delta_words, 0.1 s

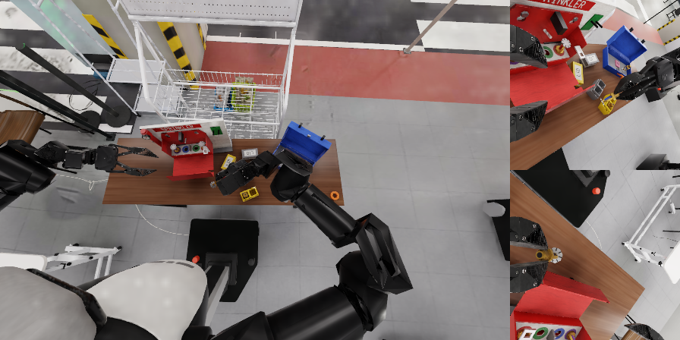R -143 639 119, -67 73 -9, -49 -34 81, 16. L -384 590 183, 81 59 3, -20 33 -92, 47. Camera 854, 0 97 26, 100 0 0

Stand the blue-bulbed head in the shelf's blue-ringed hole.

R left 28 up 8 away 5 tipnear 2 cw 3 tipleft 8 close 16 L left 10 down 3 near 7 tipnear 2 tipright 8 open 1
